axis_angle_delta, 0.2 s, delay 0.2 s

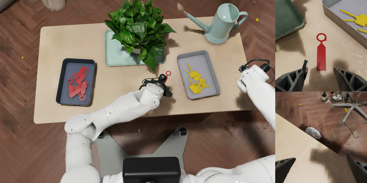R 471 -528 150, 36 -46 -81, -79 -62 -1, 81. L 474 -92 69, 51 -28 -81, -50 -87 -1, 41. Camera 74 30 1177, 31 0 -95, -1 -100 0

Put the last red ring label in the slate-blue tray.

right position: 0.0 0.0 0.0; gripper: 8.2
left position: 0.9 -0.5 -1.6; rotation: -0.99 -0.13 0.09 0.4; gripper: 4.1
